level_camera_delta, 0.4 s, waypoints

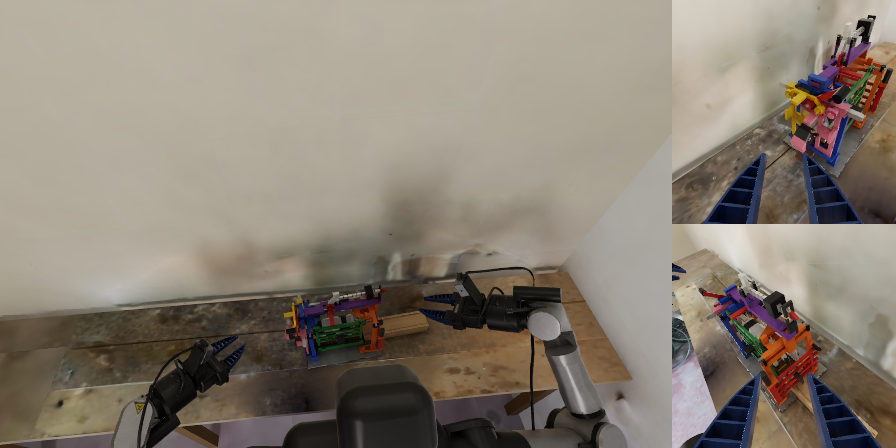R 225 889 451, -83 43 36, 48 21 86, 40. L -297 934 367, 61 32 73, 77 0 -64, 30. Camera 1203, -2 76 65, 100 3 0

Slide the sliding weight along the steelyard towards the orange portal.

R555542472525520501501 L500500500500500500499
